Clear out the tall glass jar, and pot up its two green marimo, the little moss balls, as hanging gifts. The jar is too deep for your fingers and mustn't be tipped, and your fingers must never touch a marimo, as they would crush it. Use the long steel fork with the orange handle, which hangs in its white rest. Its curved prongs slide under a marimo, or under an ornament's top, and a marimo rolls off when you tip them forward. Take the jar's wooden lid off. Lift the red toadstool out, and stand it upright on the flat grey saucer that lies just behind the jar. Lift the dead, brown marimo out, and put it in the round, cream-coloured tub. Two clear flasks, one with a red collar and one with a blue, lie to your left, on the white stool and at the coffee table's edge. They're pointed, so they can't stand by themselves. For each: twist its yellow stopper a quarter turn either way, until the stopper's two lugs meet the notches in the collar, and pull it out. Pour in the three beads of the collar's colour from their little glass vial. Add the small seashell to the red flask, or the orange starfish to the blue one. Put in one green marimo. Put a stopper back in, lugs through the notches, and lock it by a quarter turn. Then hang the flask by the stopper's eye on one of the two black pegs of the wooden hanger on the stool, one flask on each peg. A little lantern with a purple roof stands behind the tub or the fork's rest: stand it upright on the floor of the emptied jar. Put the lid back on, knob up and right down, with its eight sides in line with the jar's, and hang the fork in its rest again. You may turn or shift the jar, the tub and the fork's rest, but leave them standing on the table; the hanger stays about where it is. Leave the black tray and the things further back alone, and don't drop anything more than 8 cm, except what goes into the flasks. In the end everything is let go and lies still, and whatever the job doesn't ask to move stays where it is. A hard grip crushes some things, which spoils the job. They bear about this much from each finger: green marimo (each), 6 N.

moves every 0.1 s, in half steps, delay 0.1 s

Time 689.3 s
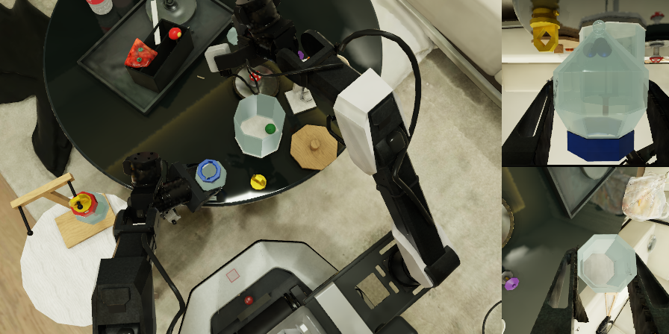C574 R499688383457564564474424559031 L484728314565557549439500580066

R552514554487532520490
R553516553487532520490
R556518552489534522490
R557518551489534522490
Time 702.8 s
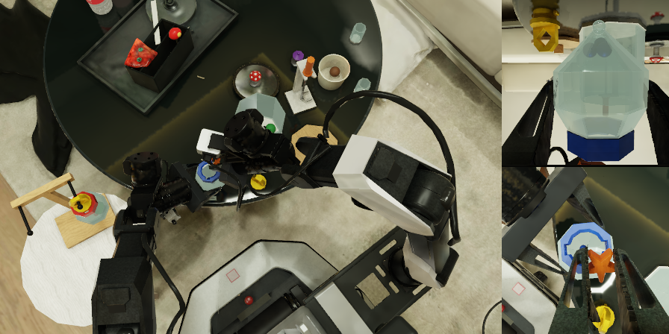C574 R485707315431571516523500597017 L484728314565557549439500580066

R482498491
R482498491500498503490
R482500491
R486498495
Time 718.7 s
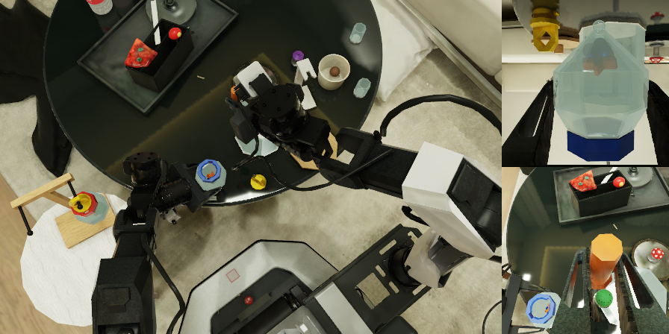C574 R496670334435544562571507570016 L484728314565557549439500580066

R461490445495462506490
R461488445495462506490
R460490447496462505490
R460488450496464505490
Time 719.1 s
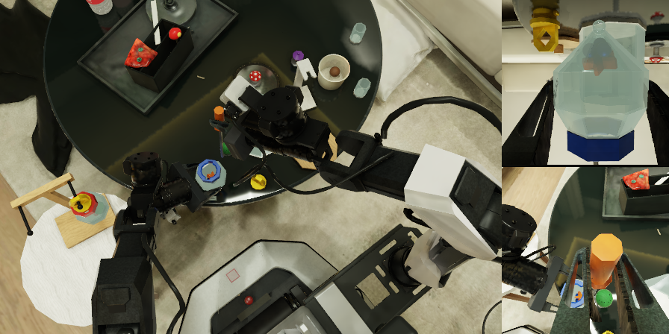C574 R488669324419543540549512586016 L484728314565557549439500580066

R473494469498476503490
R476496475496480502490
R478498473495480504490
R476496475496480505490
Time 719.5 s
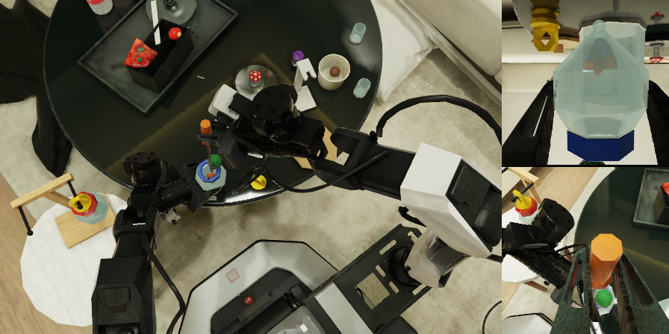C574 R483668317412542523532516593016 L484728314565557549439500580066

R481498478498484503490
R488502493496490502490
R493508502493496502490
R498512509492498501490
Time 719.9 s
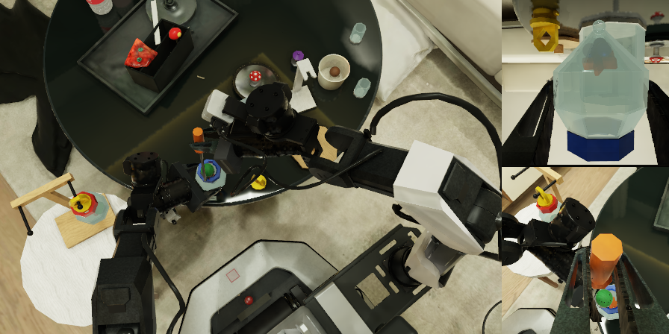C574 R480668313410541513523519596016 L484728314565557549439500580066

R500512510492498501490
R500516510492498501490
R500514510492500504490
R501510506
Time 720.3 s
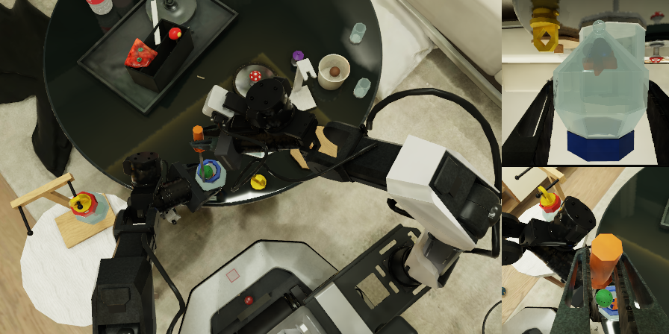C574 R480669314409540510521523595016 L484728314565557549439500580066

R500504503
hold
hold
hold
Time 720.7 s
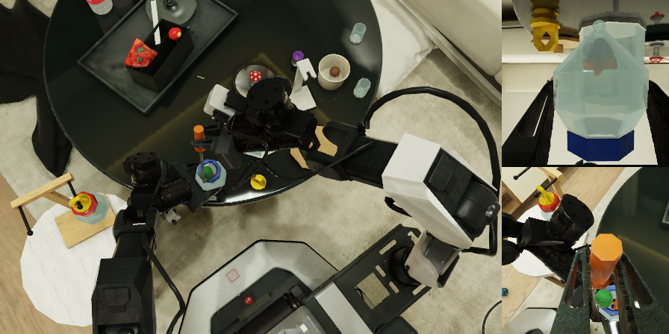C574 R480671315409540509521525594016 L484728314565557549439500580066

R501504506494500501490
R502508511492500501490
R504512518489500502490
R501512518489500502490
R503512520489502502490
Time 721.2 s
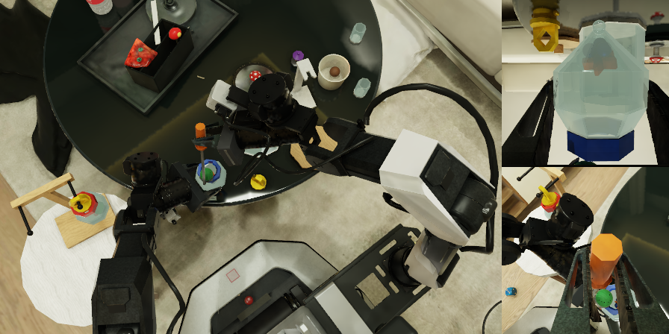C574 R481672316408540507520530593016 L484728314565557549439500580066

R501510518490502503490
R503510522486500505490
R504514528482500504490
R506518535479502504490
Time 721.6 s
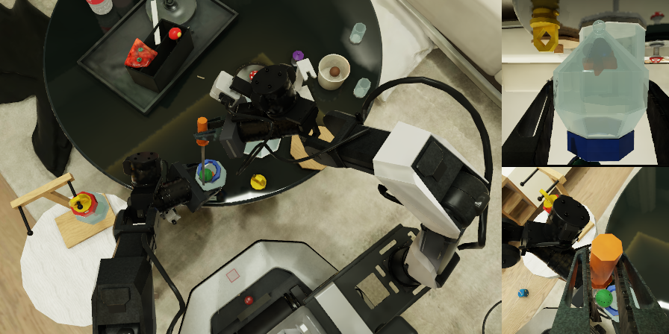C574 R481674320407538502519540590016 L484728314565557549439500580066

R505516534479502504490
R506514532479500504490
R506512532480500503490
R503508522489502502490
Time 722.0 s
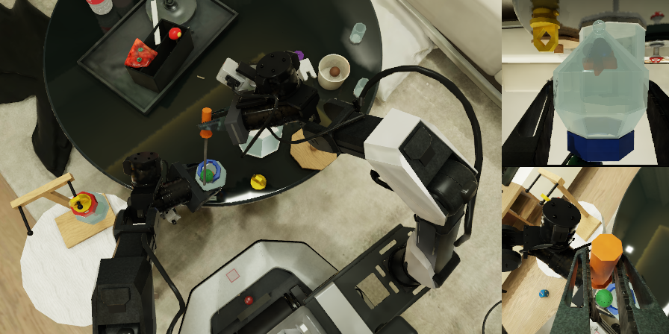C574 R482677326406535497517554583016 L484728314565557549439500580066

R503508520490502503490
R502508517488500503490
R503508520488500503490
R502508514493502502490
